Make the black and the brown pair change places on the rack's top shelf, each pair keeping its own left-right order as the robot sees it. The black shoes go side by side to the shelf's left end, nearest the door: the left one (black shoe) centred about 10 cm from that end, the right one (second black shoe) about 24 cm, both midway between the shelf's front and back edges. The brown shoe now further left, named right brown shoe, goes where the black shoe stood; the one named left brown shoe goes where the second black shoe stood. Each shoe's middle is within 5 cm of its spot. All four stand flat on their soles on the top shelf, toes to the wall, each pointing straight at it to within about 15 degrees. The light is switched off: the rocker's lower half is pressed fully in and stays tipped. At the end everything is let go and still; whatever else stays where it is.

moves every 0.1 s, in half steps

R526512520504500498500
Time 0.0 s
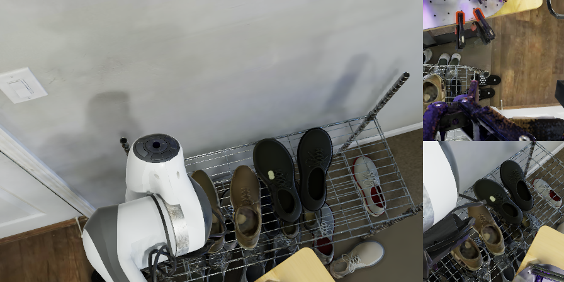C569 R467738278486593466408475471088e529645197

R549524541506502498500
R585542572514504493500
R611554592518504493500
R626562603521506490500
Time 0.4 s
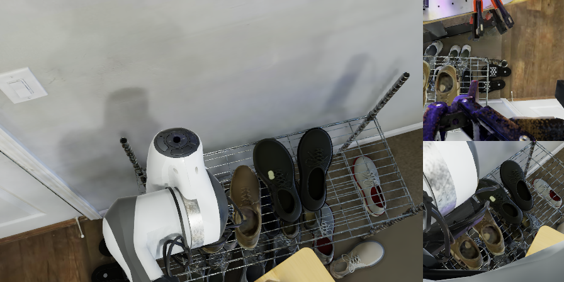C569 R478743288488595473406480472088e527644198

R632564607525506488500
R632566607527506486500
R632566607529506486500
R630564605527506486500
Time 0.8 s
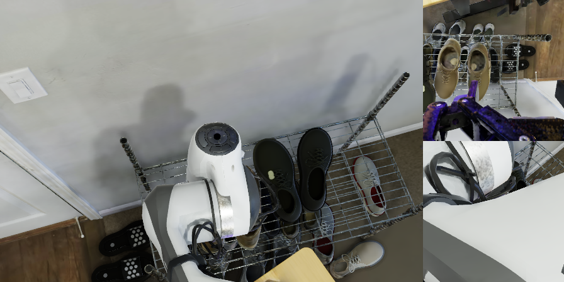C569 R497753304493599488404490475088e524643203

R632564605525504486500
R623560597519502489500
R615558592515502489500
R579538564509500491500
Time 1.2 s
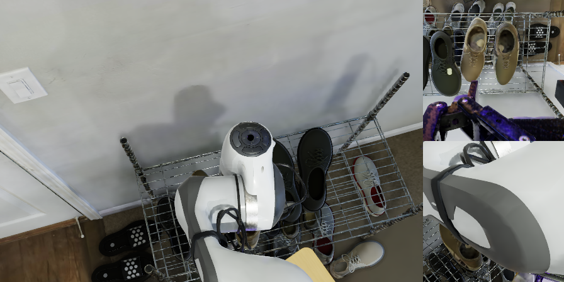C569 R513761316497600498403497477088e522641211

R547520543504498494500
R524504526
R513494519
R511492513
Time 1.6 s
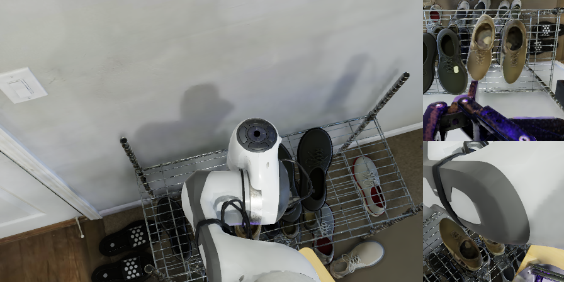C569 R517764320499600499403499477088e520640216

R511492511
R511494507
R508498505
R506500502
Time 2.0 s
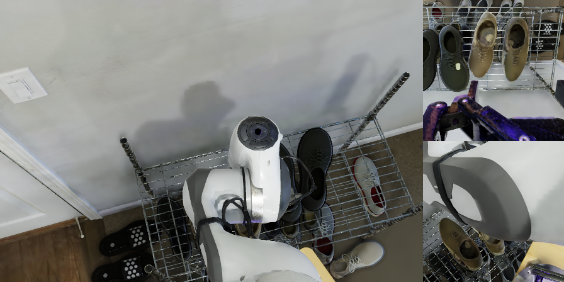C569 R518763322499600500403499476088e520640216

hold
hold
hold
hold
hold
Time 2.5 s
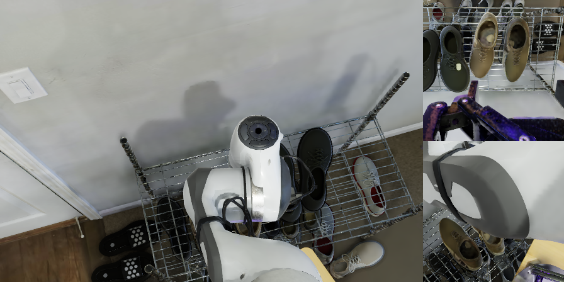C569 R519764322500600500403500476088e520640218

R514530505498500500460
R527560512496500500460
R548602525494500502460
R559636534492500505466
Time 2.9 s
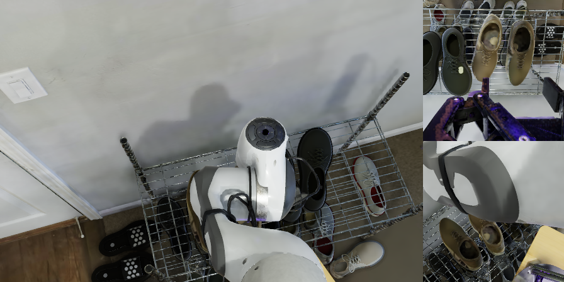C569 R522769322500600499403499475065e519640222

R563658542488500507476
R568668547486500505486
R568672553484498503500
R572674557484498503500
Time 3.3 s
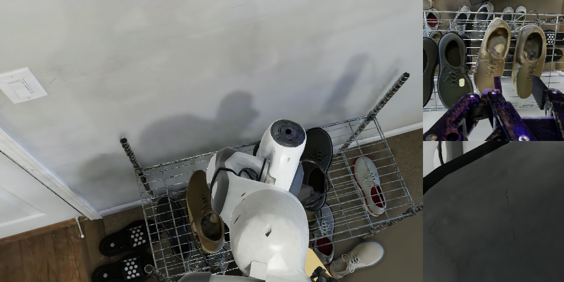C569 R534793326495599491404493475040e513646251

R574676557484498503500
R574676557484498505500
R572678557486500507500
R568678557487500509500
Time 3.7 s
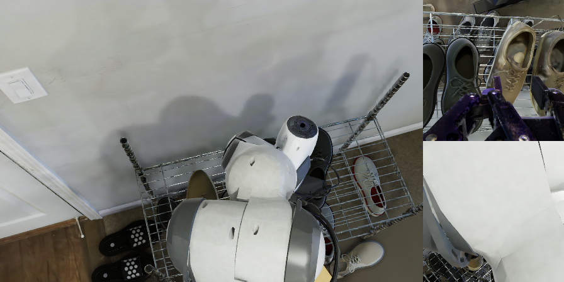C569 R546817331495598482404490473040e512663276

R564674555489502509500
R560670556489502511500
R550654553491504511500
R542640551495504510500
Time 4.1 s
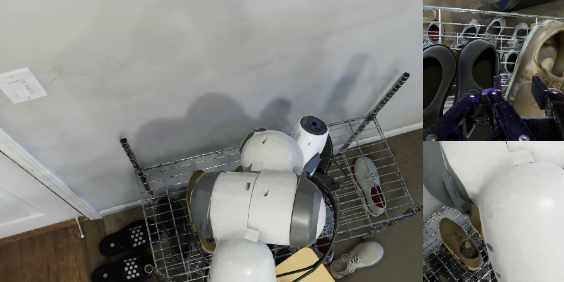C569 R557840336494597475405487472040e519683292

R521596541499504508500
R502556532501506508500
R488524525503506508500
R482504521503506508500
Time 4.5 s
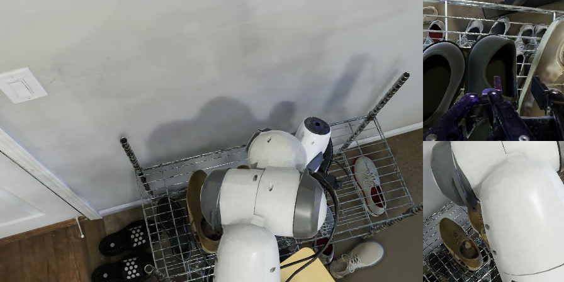C569 R561850339493596474405486472040e522694297

R479498516503506508500
R481498511503508508500
R484500505502506506500
R492500501502504504500
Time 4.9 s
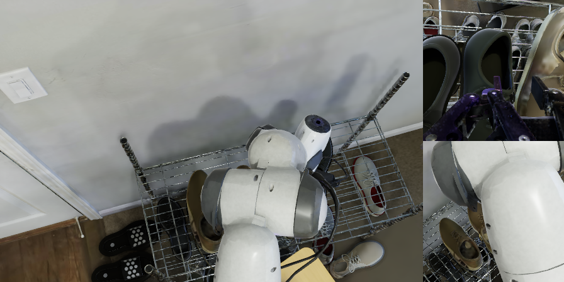C569 R559849341490596475405484474040e522695297

hold
hold
hold
hold
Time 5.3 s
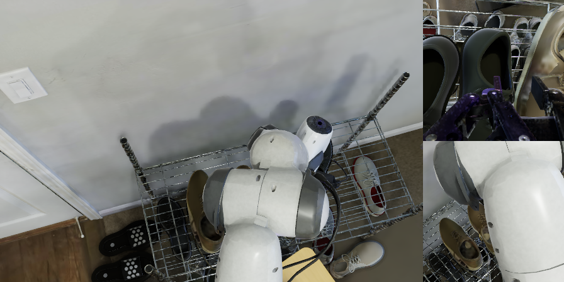C569 R559850341489596475405483475040e523695297

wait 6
R498530500
R496564502
R493598490
R495626484
R496632478
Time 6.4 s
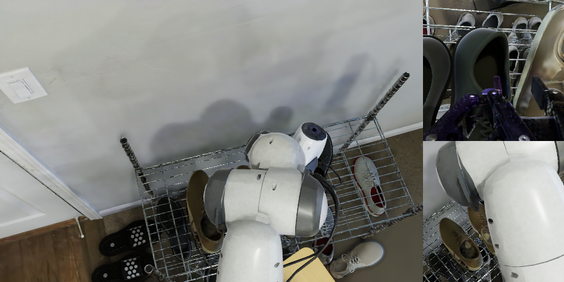C569 R556859338489596475405482475040e524700298

R499626480
R501604484
R501584486
R504556496
